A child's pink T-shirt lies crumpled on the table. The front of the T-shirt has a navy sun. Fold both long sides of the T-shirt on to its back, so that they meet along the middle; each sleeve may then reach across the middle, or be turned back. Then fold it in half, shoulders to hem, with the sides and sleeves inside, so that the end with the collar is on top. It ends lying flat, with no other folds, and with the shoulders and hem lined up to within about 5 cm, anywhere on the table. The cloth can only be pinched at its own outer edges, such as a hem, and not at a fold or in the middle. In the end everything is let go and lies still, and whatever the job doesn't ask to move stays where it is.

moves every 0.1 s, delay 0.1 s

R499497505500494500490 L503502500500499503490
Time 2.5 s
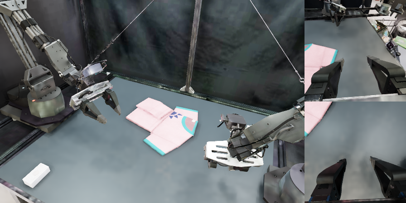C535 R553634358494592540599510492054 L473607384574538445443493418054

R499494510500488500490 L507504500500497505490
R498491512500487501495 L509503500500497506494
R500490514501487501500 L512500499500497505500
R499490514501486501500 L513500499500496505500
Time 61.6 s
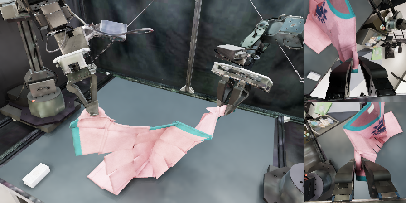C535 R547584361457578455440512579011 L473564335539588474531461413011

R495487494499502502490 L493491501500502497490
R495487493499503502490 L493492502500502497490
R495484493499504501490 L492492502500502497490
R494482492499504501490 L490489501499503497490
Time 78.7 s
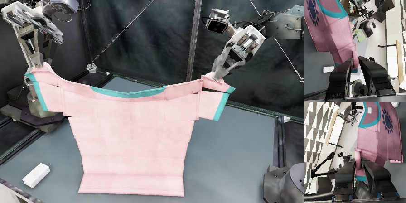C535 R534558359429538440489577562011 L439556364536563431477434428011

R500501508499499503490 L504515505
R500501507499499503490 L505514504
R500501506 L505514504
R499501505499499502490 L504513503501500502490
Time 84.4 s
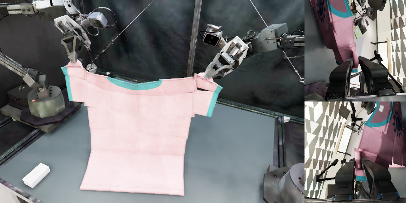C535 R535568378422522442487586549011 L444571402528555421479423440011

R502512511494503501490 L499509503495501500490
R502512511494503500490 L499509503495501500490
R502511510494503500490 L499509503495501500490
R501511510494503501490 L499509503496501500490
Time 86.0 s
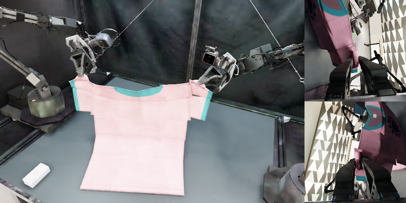C535 R536584397413507452492595529011 L444587410527544415481415450011

R501510511495504499490 L499509502495500500490
R501511510495504499490 L499509502495500500490
R501510511495504499490 L499509502495501500490
R500509510495504499490 L499509502495501500490
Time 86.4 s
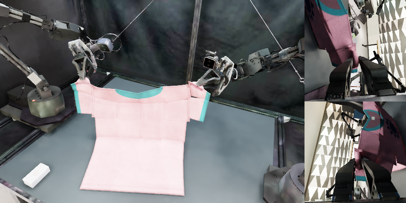C535 R536588401410504457493597524011 L445591412528541413482413453011

R500510510495505499490 L498509502495500500490
R500510510494505499490 L498509503494499500490
R501511509494506499490 L499509503494499500490
R500512509494506499490 L499509503494500500490
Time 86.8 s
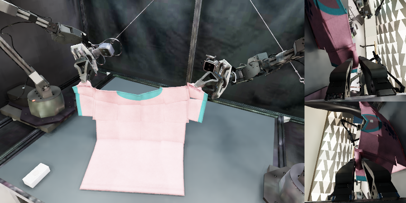C535 R536592406407503462495598518011 L445595413528537412484411457011

R500512508493506499490 L499509502494500500490
R500509503494504499490 L498506501495500500490
R501509503494504499490 L498505501495499500490
R501511505493505499490 L498507502495500500490
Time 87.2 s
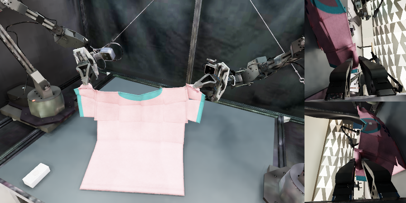C535 R536595410405501469497599514011 L445599415529533410485409462011

R501513506492506499490 L499508502494499501490
R501513507492506498490 L499509503494499501490
R500513507492506498490 L499509503494499500490
R500509502494504499490 L498505501495500500490
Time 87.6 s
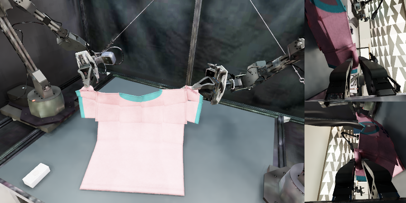C535 R536599414403500476498600507011 L445602417530529409488407466011

R501509502494504499490 L498505503496500500490
R501510503494505498490 L499506506495500500490
R501511505493505498490 L499507509495499500490
R500512505493505498490 L500507511495499500490
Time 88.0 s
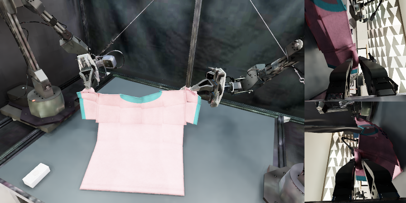C535 R536603417402500482500600501011 L445605419530525408490405471011

R500512505492505498490 L501507512495499499490
R500510503493504498490 L501505510496500499490
R501510503494505498490 L501504510496500499490
R500511503493505498490 L500504510495500499490
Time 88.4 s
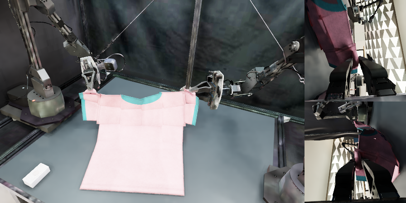C535 R536607421401501489501600495011 L445609423531522408493403475011

R500512504493505498490 L501505512495499499490
R500513504492505498490 L501506512495499499490
R500512505493505498490 L501506512495499499490
R501510502494504498490 L500503509496499498490
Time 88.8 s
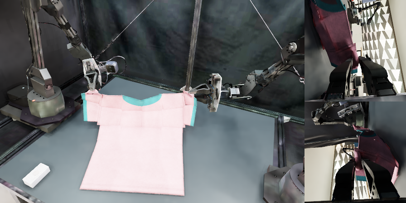C535 R536611425400502496503599488011 L446612428533517407495402480011

R501510502494504498490 L500503509496499499490
R500511503493504497490 L500503510496499499490
R500512503492505497490 L500504510495500499490
R500512502493505497490 L500504510495499499490
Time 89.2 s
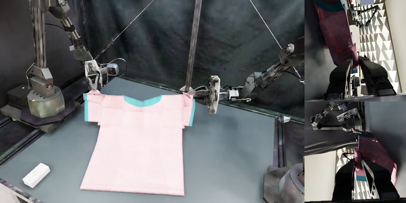C535 R536615428400505503504598482011 L446615432534514407496401484011

R500511502494504498490 L500504509496500499490
R500510501494503498490 L500503509496499498490
R500507499495502498490 L500500506497500498490
R500505498496501498490 L500499505497500498490
